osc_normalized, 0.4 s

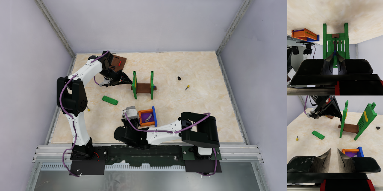R 194 75 115, 96 18 -21, 18 -98 -1, 22. L 390 88 126, -3 -59 -81, 100 -6 0, 7. Camera -108 -19 862, 48 3 -88, 0 -100 -3

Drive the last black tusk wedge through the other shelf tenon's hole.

[0.006, 0.009, -0.017, 0.055, 0.086, -0.146, 0.49, -0.002, 0.000, -0.003, -0.013, 0.000, 0.006, 1.00]
